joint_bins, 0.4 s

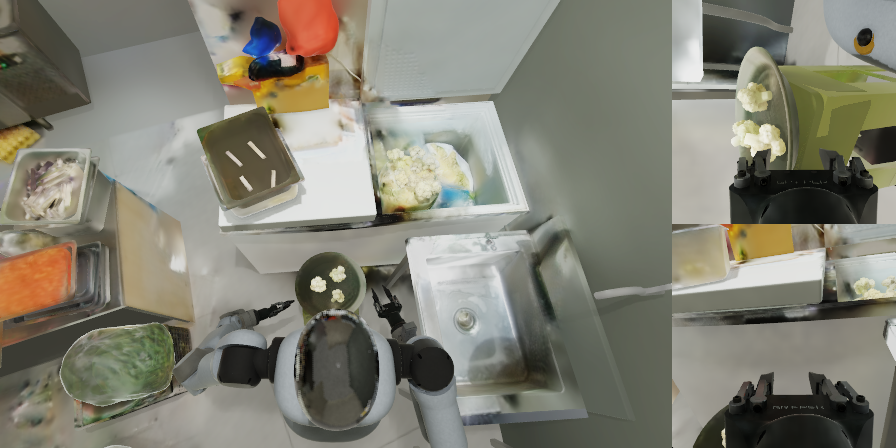R joints -135 73 34 132 14 1 -12, 251 -164 -36, 85 33 -41, 30 -94 -15, 42. L joints 81 -53 4 -50 100 -24 -49, 236 208 -367, 39 -79 -47, -21 42 -88, 60. Camera 11 7 1212, 37 -1 -93, 1 -100 1

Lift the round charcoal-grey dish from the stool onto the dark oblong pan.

132 125 115 127 130 123 147 106 128 128 128 128 128 128 128 149
